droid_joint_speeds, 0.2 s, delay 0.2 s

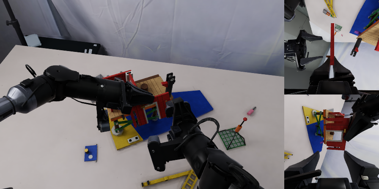R joints 51 68 -45 -54 29 -33, 280 -89 266, 80 32 -51, 41 34 85, 74. L joints -21 94 -65 -81 52 -105, 318 -14 282, 22 -91 -35, 83 36 -42, 5. Camera -16 -55 734, 60 10 -79, 16 -99 0

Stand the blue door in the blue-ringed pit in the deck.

[0.03, 0.14, 0.04, 0.34, -0.02, 0.11, 0.63, 0.18, 0.01, -0.22, 0.35, -0.01, 0.00, 1.00]
